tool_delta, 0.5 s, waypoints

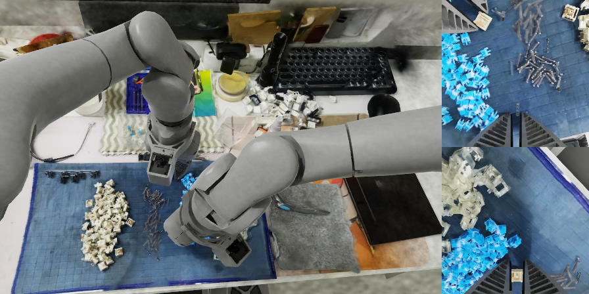R 5 744 229, -18 97 16, -68 -1 -73, 13. L -20 745 357, 1 100 2, -98 1 18, 9. Camera 764, 10 86 50, 99 -12 0

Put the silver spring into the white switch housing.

R502500501500500500496 L501501501500500500491
